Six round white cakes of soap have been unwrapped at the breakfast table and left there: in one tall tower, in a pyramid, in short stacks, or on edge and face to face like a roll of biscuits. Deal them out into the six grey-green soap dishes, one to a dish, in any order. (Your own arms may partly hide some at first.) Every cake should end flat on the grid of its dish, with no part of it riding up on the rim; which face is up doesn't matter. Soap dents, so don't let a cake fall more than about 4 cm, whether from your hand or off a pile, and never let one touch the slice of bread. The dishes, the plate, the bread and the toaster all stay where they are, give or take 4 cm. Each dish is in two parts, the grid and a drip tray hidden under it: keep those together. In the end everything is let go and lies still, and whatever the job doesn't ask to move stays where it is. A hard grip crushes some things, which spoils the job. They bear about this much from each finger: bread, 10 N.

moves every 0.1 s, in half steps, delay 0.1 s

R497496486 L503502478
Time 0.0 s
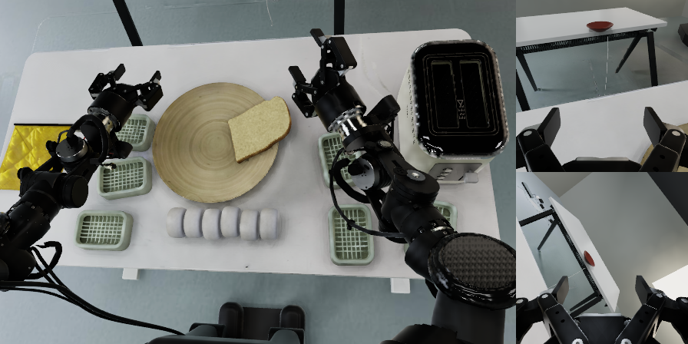C569 R496656362459501591551418524088e542625255 L406689384527529592404499529088e384629268

R494490474 L506506458
R488514441486494499500 L503518416493518512500
R485540413474488496500 L500526390485532523500
R486556401464482494500 L491520386484540527500
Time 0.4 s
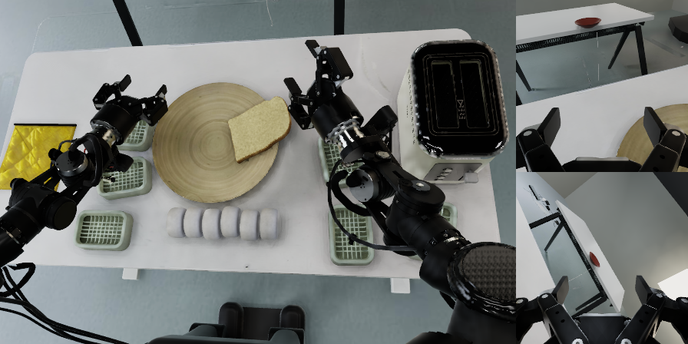C569 R492658351455510589549420534088e548621251 L411690369537535586409494541088e369629262

R488556401458480494500e545464453 L492518390486546531500
R488556403458478494500e538464460 L496514394488548529500
R488556405458478496500 L498512394490548527500
R486558405458478494500 L500512394491552523500
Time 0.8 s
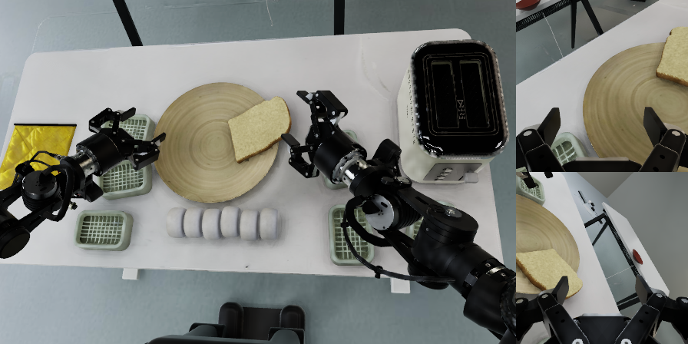C569 R489671330442538572539435565088e555615244 L413694346555552565432483572088e352621256

R483554407458478494500 L502512398493552520500
R483556409458480494500 L502508402495552518500
R483556409458480494500 L508508399495556514500
R483558409458478494500 L508510401497556510500
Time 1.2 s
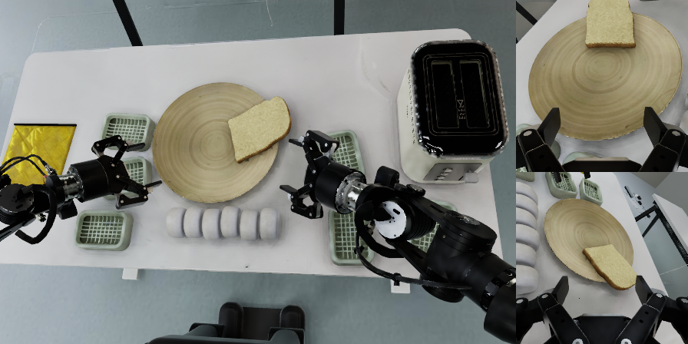C569 R484682310434559546524459588088e557611242 L416698322569563535470481593088e346614253

R481560411458478494500 L508510401498556508500
R479558423468484496500 L510514403500546506500
R478552431478488497500 L513514411500538502500
R485540451488492499500 L512516433498522500500
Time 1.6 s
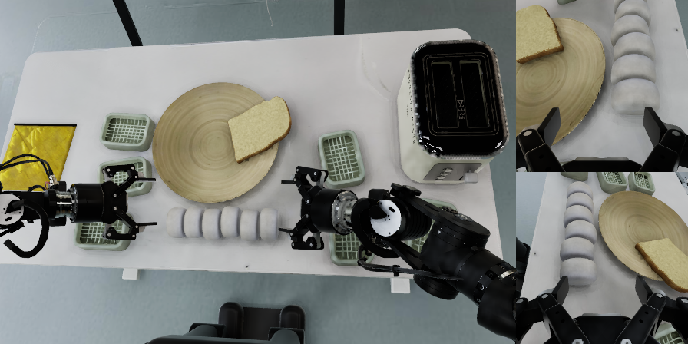C569 R481693295432570522512481597088e556611244 L419701302574566509505480598088e344611253

R488530473 L508518459e500496502
R493514490 L505512480e500494504
R496506494 L504498500
L502494508
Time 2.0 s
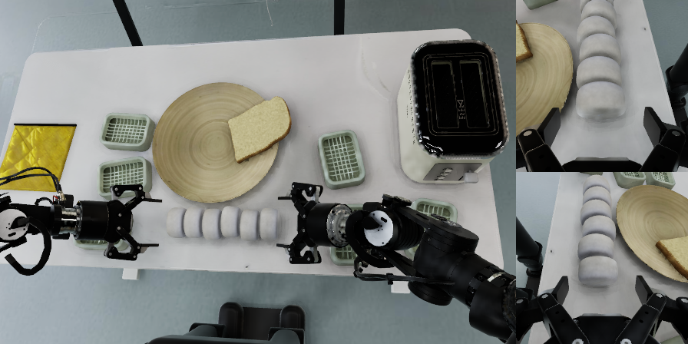C569 R480697291432570520511482598088e555614244 L420704297574567507508481598088e344610253

hold
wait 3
R494518502 L506516502
R486534503 L512534503
R482540501 L518544499
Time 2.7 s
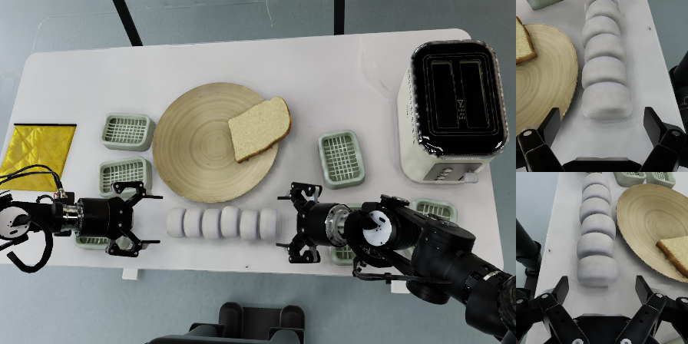C569 R479700292432570520511482598088e554616245 L421706299575566508507480598088e345612254

R480540501 L520546493
R484532503 L516534493
R488522501 L512526491
R494510500 L506514494
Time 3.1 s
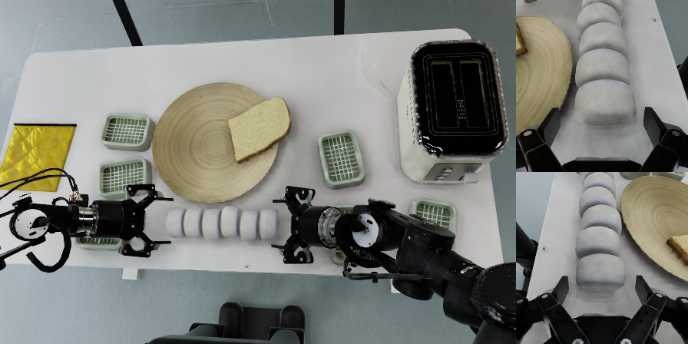C569 R476707292432570520510482598088e551621247 L424712299575566508507480598088e349617255

L502508492
L500506494
L498506494
L498504494
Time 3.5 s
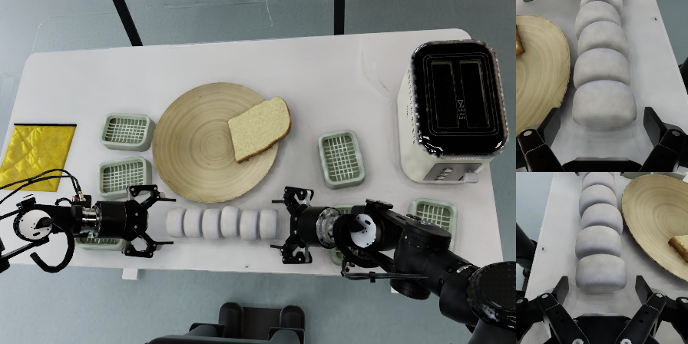C569 R476707292432570520510482598088e551621248 L424713298575566507508481598088e349618256

L498502496
hold
hold
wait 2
R500500500500502500467 L500500500500498500467
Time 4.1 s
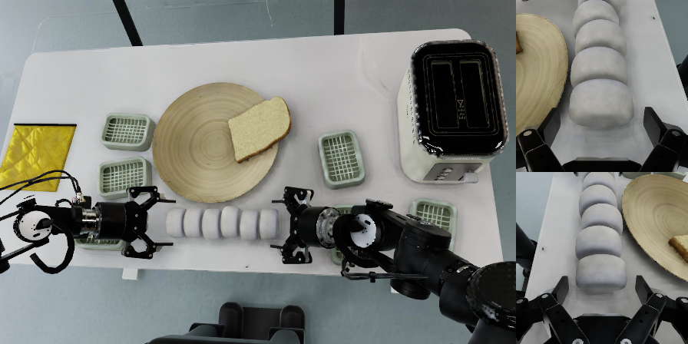C569 R476707292432570520510482598088e551621248 L424713298575566507508481598088e349618255

R500498500500502500467 L500500500500498500467
R500498500500500500478 L500498500500500500478
R502498502500500500491 L500498502500500500490
R512478503502500500491 L492480502502500500490
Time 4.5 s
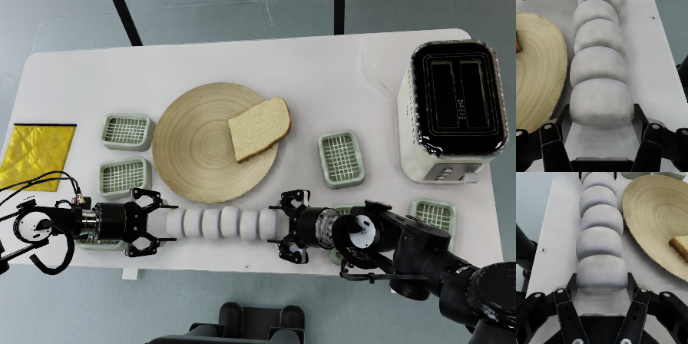C569 R475707292432570520511483598066e551621247 L424713298574566507507481598066e349617255

R520460505504500498490 L484462505504502502490
R535448518529486482490 L471448516533514512490
R544442529554472469490 L461442526559526523490
R550450541562466462490 L458450531566532528490
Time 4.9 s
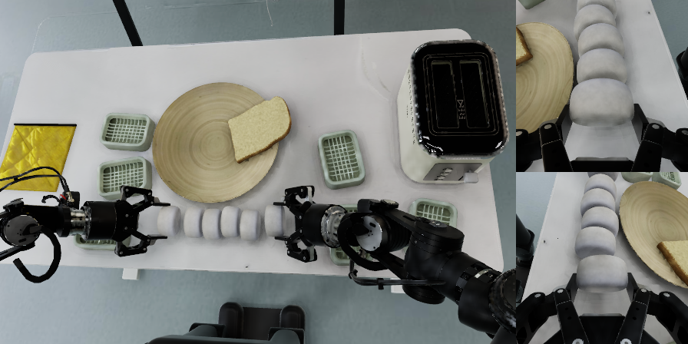C569 R481699294438573528496462593066e555614245 L419705300569571514521462590066e344610253

R553464545560464456490 L454460539566534532490
R551476549557464453490 L454470543562534536490
R547480551555464451490 L455478545560534539490
R547488551551462447490 L459484547559536543490
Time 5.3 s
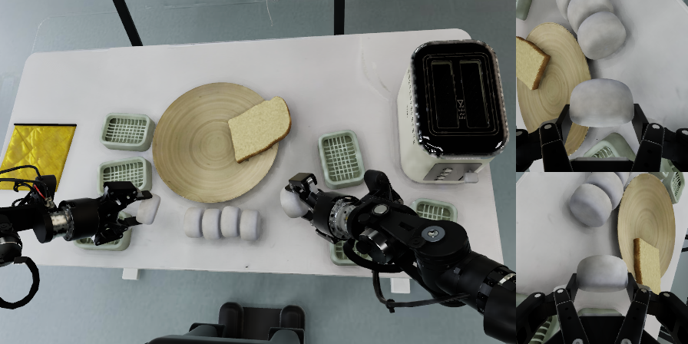C569 R492695303455577545455437563066e557606245 L409699308555577533556437554066e340603251

R547490553547462445490 L459488547555536547490
R545494553543462441490 L463490548551536549490
R541498556541462440490 L463492550549536553490
R539502556536460436490 L467496550545536555490
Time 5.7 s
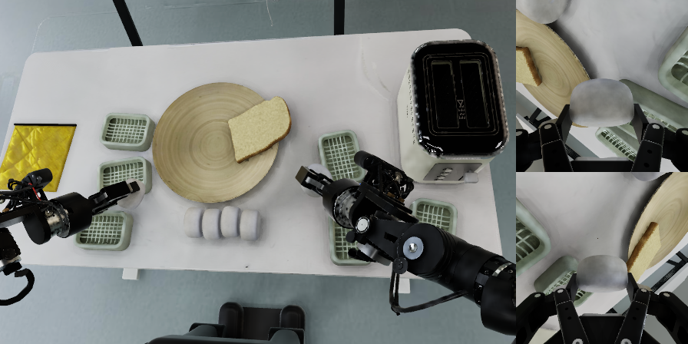C569 R504695313474576560416452524066e554604249 L399698317535579550588454512066e341601253

R539504554532462434490 L469498552543536558490
R537506556527466440490 L469502552535532554490
R535510554521470445490 L473504552529528548490
R524514541512484467490 L482508541518516527490
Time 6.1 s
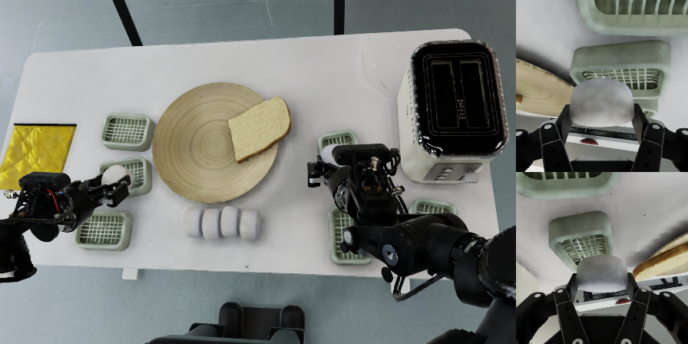C569 R514698324492571570400494495066e549604256 L391699326516575564598495481066e344602258

R510518527503494490490 L492512529506506508490
R505512514 L497508514
R500504502 L500504502
L506502500
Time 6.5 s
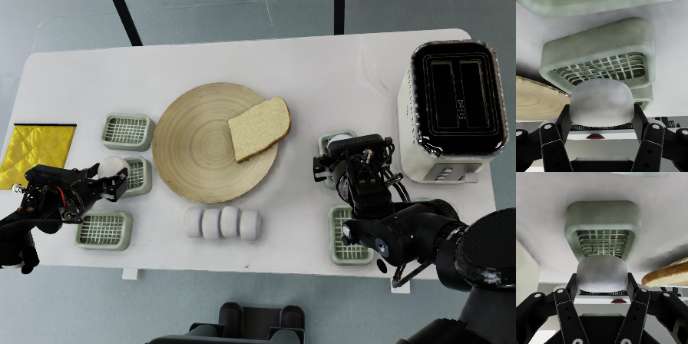C569 R516700328494570571400499492066e547605259 L390701330515574566598499479066e346603260

L504500500
hold
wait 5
R502510500 L500512500
R502522500 L498522498
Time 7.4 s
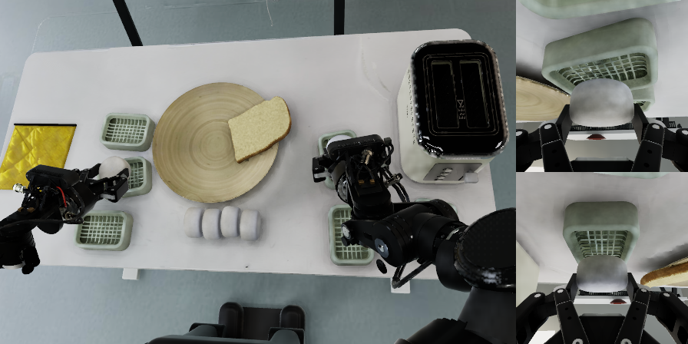C569 R516700328493570571400498492066e546606259 L390701330515573566598499479066e347604260

R502528498 L500528498
R500528498 L502530498
R500522500 L502522498
R500516498 L502516496
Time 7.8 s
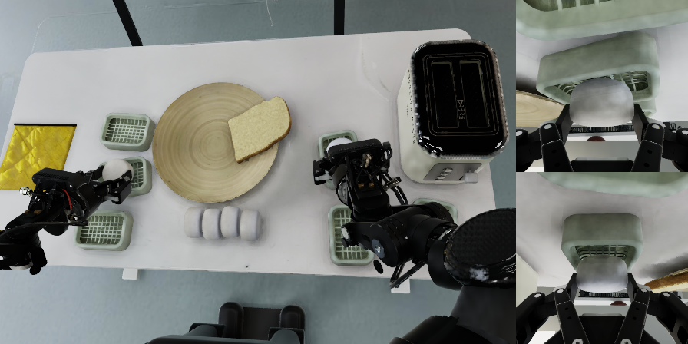C569 R516706328493570571400499492066e545609259 L390706330515574566598499478066e348607260

R500508500 L500508498
L500504500
hold
hold
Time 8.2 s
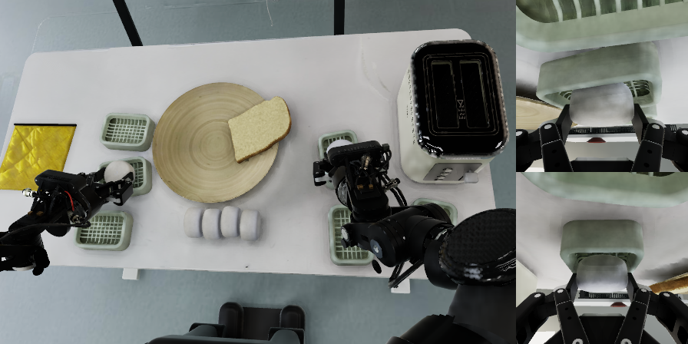C569 R516706328493570571400499492066e545610260 L390707330515574566598499478066e349608260

hold
R500500500500500502523 L500502500500500500523
R500500500500500502523 L500500500500500500523
R502498500500502500517 L500500498500500500516
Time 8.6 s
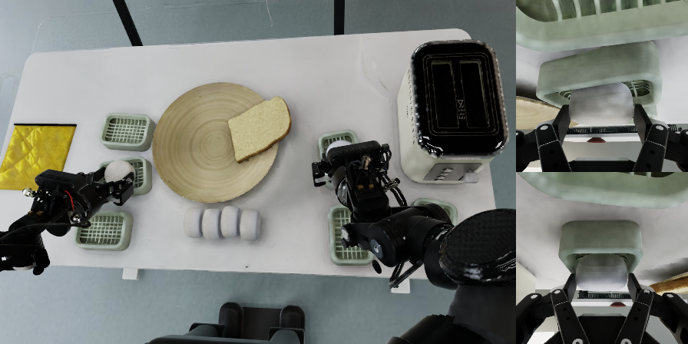C569 R516707328493570571400498492084e545610259 L390707330516573566598499478084e349608260

R504498500
R496478496 L502484498
R492460494500498500500 L506466496
R466456474492476492500 L529454482497524510500
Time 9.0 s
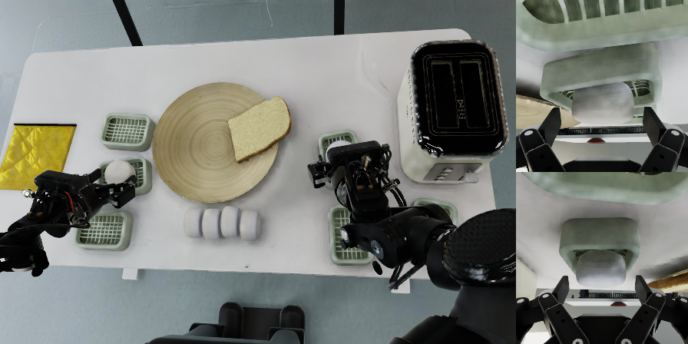C569 R515703327492570571400498492087e545606259 L391705328515574566598499479087e348605261

R447460455483454485500 L548454467493546518500
R435468448483442487500 L560458468495558518500
R435476450485440489500 L564466468497566518500
R437486448487438489500 L564478464497568516500
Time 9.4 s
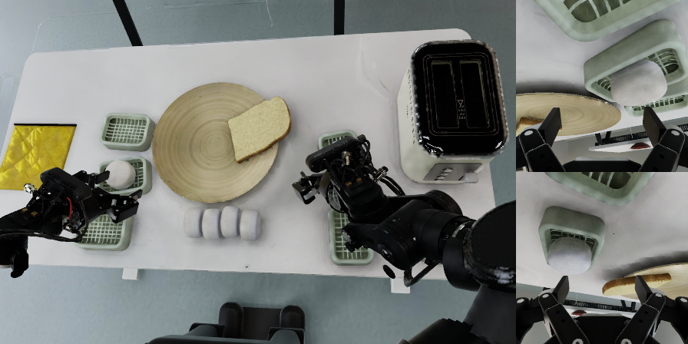C569 R503697316474580554411503454087e546597260 L403700317529581551580509440087e348596263

R435488448490436493500 L566480466501568514500
R433496444490434497500 L568488464503568512500
R431498446494434498500 L570492462504570508500
R433502448496434500500 L570494462506572504500
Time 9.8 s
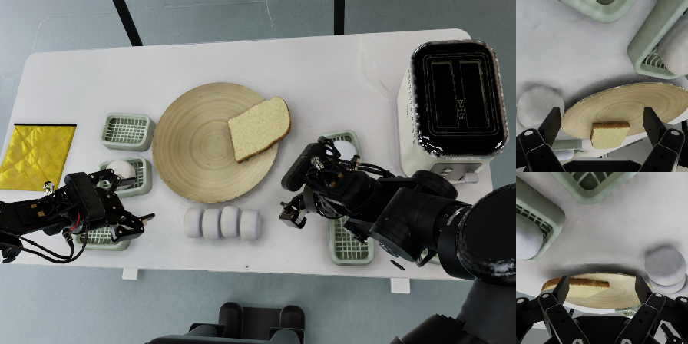C569 R489696306456584532444501417087e542592262 L417699306543584532539514409087e352591267

R429502446496434504500 L570498460508570500500
R433508448498442506500 L566502464508558498500
R435510450500450508500 L562508464508548498500
R454516461500472504500 L545510475506528498500
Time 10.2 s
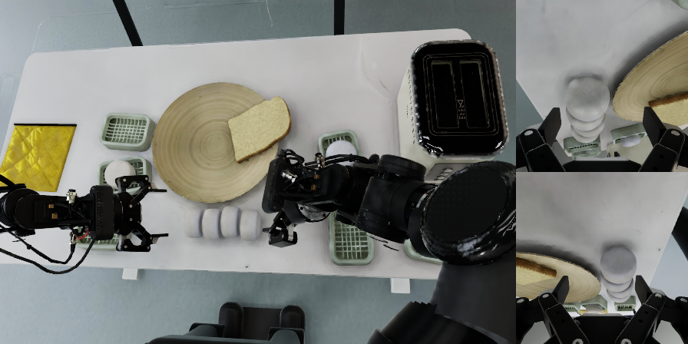C569 R477696298444582511479499402087e537593267 L428699297554583517501519402087e358592272

R469520476500492502500 L531514484502508500500
R485512487 L514510491
R494504492 L508502492
L502500500
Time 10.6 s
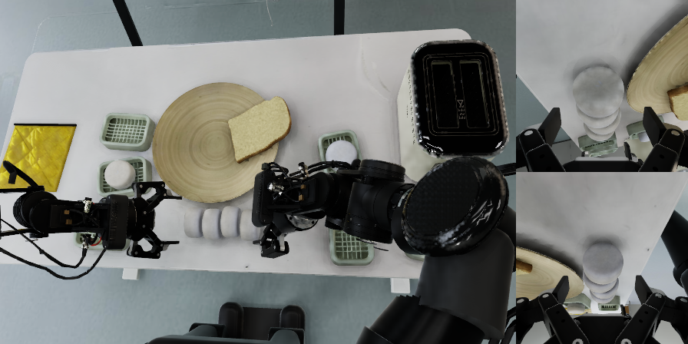C569 R472699294442581507487499401087e534596269 L433701294555582514494520402087e362594274

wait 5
R494518500 L506516502
R488536503500502500500 L510534503500502500500
R488544501 L514544501
R486544499 L516544499
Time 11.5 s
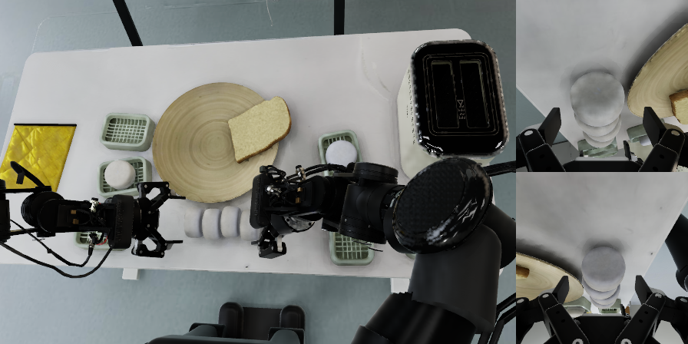C569 R470704294442581507486499401087e532600270 L435706295555582514493521402087e364598275

R490532499 L514534497
R492522498 L510524497
R498512502 L506512498
R500504502 L502504500
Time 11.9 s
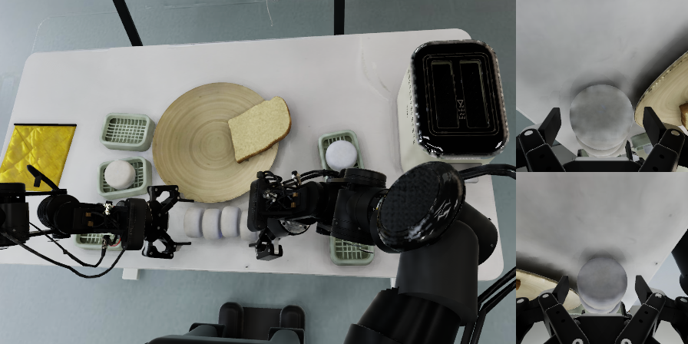C569 R468709294442581507486499401087e530604271 L436711295555583513493521402087e367603275

hold
hold
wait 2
R500500500500502500468 L500498500500500498468
R500500500500502500468 L500498500500500500468
